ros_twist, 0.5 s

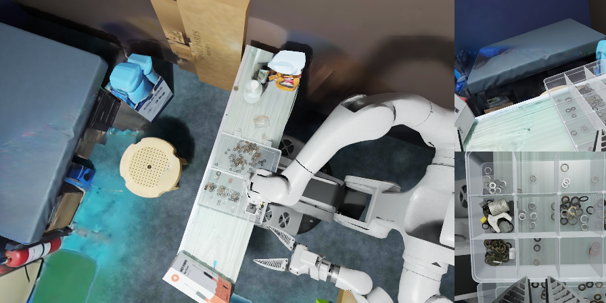R 459 76 118, 0 -1 -100, 100 4 0, 14. L 360 269 158, 93 2 -37, -11 -95 -30, 119. Camera 556 99 1278, 4 -9 -99, -94 -34 0

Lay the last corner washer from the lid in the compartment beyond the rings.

right_twist: {linear: {x: -0.001, y: 0.001, z: 0.001}, angular: {x: 0.00, y: 0.00, z: 0.00}}
right_gripper: {position: 0.015}
left_twist: {linear: {x: 0.000, y: 0.000, z: 0.000}, angular: {x: 0.00, y: 0.00, z: 0.00}}
left_gripper: {position: 0.119}
